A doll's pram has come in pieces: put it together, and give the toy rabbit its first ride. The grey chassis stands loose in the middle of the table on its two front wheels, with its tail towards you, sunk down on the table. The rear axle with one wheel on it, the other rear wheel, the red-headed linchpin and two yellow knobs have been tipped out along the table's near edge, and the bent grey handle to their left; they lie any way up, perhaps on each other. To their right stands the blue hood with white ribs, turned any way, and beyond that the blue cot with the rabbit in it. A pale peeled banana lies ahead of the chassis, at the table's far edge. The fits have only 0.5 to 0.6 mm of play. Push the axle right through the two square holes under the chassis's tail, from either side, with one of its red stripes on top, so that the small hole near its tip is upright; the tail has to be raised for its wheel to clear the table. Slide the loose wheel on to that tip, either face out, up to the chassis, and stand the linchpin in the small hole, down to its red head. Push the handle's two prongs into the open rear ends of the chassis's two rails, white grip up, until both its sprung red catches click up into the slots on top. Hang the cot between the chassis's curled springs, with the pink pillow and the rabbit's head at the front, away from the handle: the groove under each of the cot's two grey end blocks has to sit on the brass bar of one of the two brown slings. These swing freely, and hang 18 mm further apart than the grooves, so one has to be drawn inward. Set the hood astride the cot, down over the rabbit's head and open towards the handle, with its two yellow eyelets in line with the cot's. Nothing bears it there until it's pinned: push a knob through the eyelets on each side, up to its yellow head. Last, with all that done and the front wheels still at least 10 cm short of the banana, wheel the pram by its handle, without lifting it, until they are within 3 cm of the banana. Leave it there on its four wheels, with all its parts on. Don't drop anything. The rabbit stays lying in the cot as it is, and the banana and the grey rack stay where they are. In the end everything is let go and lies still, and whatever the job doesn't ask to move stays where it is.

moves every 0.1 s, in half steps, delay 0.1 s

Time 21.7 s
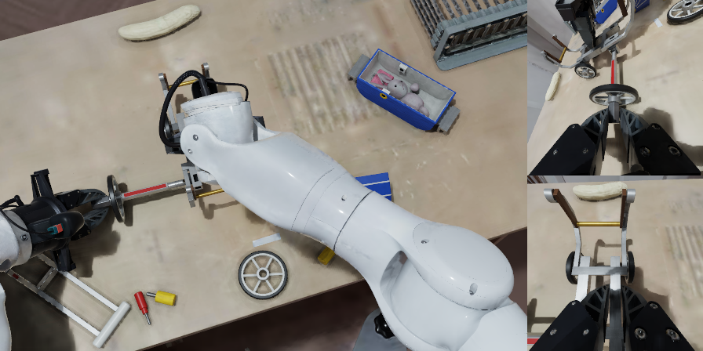C569 R483735359488590543597500526014e550664282 L441738332553568551523546414015e432683224

hold
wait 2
L514502502
L526500505
L533500509
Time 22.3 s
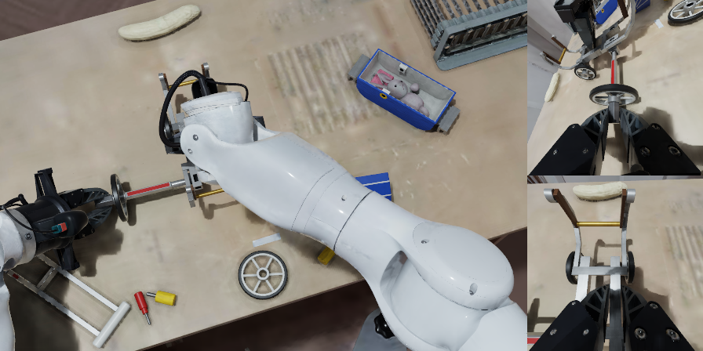C569 R483735359488590543597500526014e550664282 L442738332553568551523546414015e433684224

L533500509
L531500506
L531500506
L531500508
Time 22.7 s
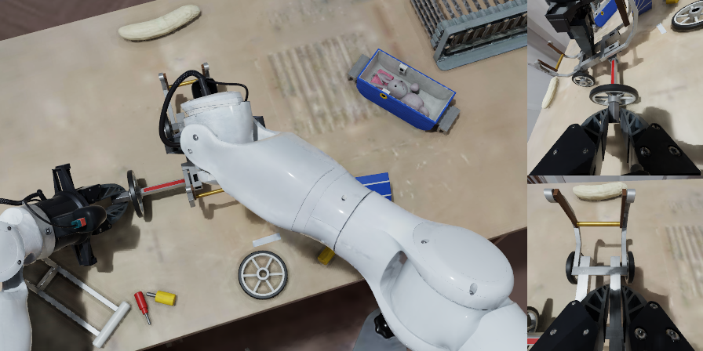C569 R483735359488589543597500526014e550664282 L449738334553568551523546414015e435685224

L533500509
L531500508
L531500506
L531500506
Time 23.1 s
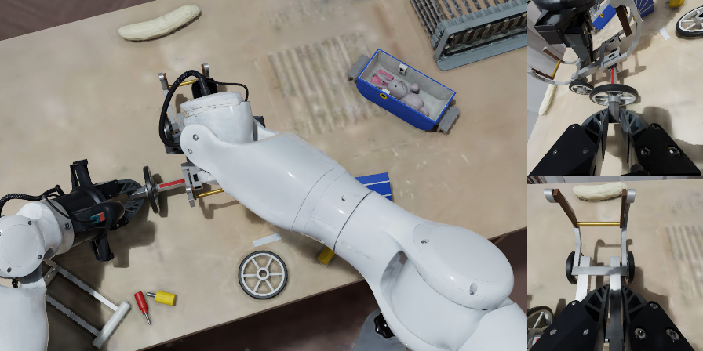C569 R483735359488589543597500526014e550664282 L455738336553568551523546414015e437686225

L533500509
L531500508
L526500505
L519500505
